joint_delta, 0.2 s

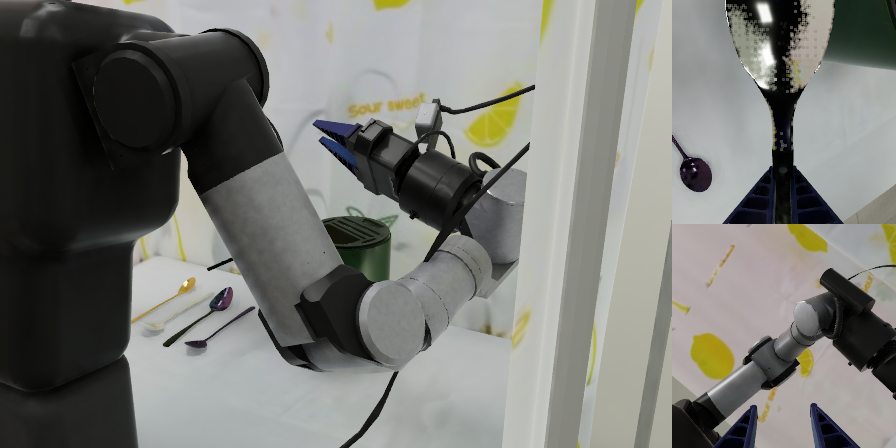R joints -12 -31 -22 -95 -136 88 -111, 330 -173 410, 22 93 31, 64 11 -76, 35. L joints -78 41 -66 -74 99 70 60, 405 8 171, -8 -41 -91, -27 -87 42, 11. Camera -531 -649 634, 83 44 -34, 47 -88 0

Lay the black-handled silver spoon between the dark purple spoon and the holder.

R501498502500499499499501 L492472462515461495440489
